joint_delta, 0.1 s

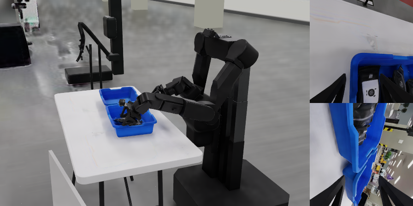R joints -6 7 29 -123 52 55 70, 387 -128 113, 85 -29 -45, 47 1 88, 55. L joints 39 -2 -9 69 31 8 -64, 631 105 107, 61 -39 -69, -11 -90 41, 56. Camera 1047 1677 791, -33 -88 -34, -94 35 0

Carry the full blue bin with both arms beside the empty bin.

R489468473436463575542501 L522490504525499510474501
